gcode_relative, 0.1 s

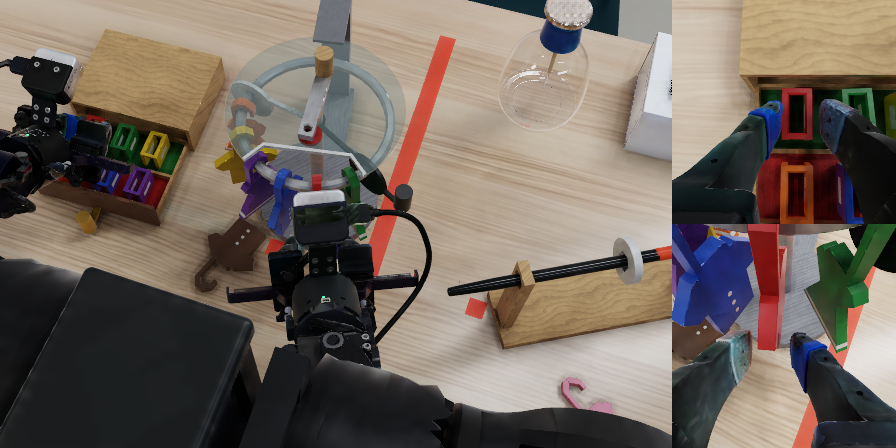R 280 49 78, 77 34 -54, 40 -92 0, 22. L 351 333 32, 74 2 -67, 2 -100 -1, 24. Camera -49 -77 800, 43 14 -89, 31 -95 0

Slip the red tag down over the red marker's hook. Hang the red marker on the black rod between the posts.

T1 G91 G1 X0.3 Y1.3 Z0.7 A0.3 B-0.3 C-0.1 S0.0
T2 G91 G1 X-0.1 Y-0.5 Z0.3 A-0.1 B-0.2 C-0.3 S0.0
